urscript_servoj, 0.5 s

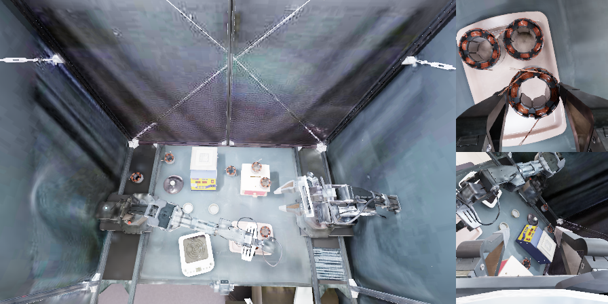R joints -3 -52 30 1 48 129, -3 -191 404, 1 89 -46, 64 34 69, 65. L joints -12 42 -31 -1 58 -1, -138 -129 79, -9 -36 -93, -98 22 1, 57. Camera -178 5 1151, 44 0 -90, 2 -100 1
servoj([-0.0470, -0.9124, 0.5189, 0.0232, 0.8433, 2.2525]) # right
rq_move(1) # right
servoj([-0.2173, 0.7271, -0.5479, -0.0167, 1.0058, -0.0150]) # left
rq_move(33) # left

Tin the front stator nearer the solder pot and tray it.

servoj([-0.0459, -0.9124, 0.5189, 0.0231, 0.8433, 2.2525]) # right
rq_move(0) # right
servoj([-0.2153, 0.7116, -0.5403, -0.0096, 1.0074, -0.0201]) # left
rq_move(81) # left
